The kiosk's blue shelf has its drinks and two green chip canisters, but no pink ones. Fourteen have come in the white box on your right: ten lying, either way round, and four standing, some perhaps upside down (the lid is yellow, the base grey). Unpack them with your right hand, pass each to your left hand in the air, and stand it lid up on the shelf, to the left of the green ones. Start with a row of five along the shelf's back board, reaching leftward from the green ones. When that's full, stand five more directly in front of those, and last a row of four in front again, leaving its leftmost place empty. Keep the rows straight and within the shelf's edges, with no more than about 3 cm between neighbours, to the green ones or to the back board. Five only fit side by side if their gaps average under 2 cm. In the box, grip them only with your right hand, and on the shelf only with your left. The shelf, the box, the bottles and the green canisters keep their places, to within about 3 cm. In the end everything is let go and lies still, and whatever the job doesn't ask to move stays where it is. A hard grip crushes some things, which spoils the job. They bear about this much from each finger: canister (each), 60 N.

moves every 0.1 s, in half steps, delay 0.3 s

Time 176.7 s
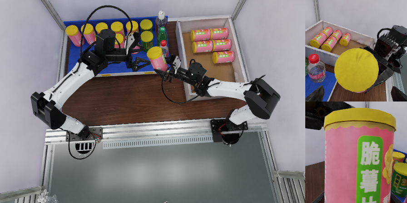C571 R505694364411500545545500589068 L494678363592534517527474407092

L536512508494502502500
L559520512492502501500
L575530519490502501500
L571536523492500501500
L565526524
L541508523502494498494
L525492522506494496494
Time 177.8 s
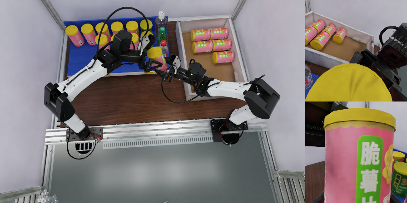C571 R505694364411501545545500589068 L507685364592538511524468409086

L509492511506500496482
L508492507504502496486
R500502500500500500523 L506494502502502496490
R500502500500500500523 L504494498502502496493
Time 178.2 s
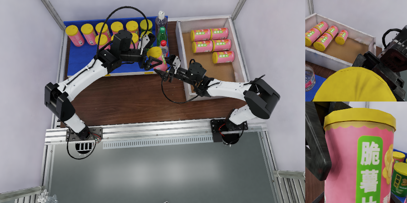C571 R505694364411500545545500589068 L507684365592538514526469409075

R500502500500500500519 L504494498502502496493
L500494496500502498493
R523504491500502498500 L478490495
R545506487502502496500 L454484495498500502490
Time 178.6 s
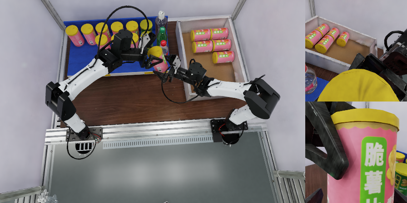C571 R505694364411500545545500589089 L508684367592536515527470408068

R575520515507512478500 L410478520502488504490
R603540547513524459500 L371472544503478508490
R612564591514532437500 L333472573507462512490
R613596614511536419500 L318484584505456518490
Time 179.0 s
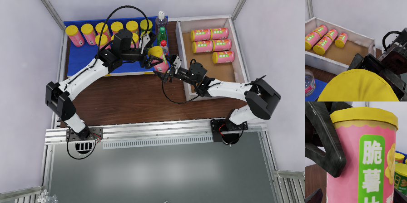C571 R505694363411500545545500589090 L508683366593535513525470408068

R612610620504534406493 L318502580503452522490
R615600616502530402493 L319514578498450526490
R629600605497524400495 L313514572500446528490
R642606591491520395500 L305508566502444528490
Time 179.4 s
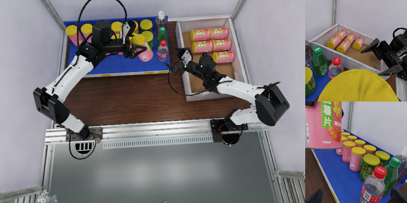C571 R522696377421513560557480579089 L486676379588535531541474413068

R660610573481514395500 L300502553502442530490
R667604557475508396500 L297500545502442530490
R678600534466502400500 L295508535500442532490
R683594516458496403500 L294520527498442532490
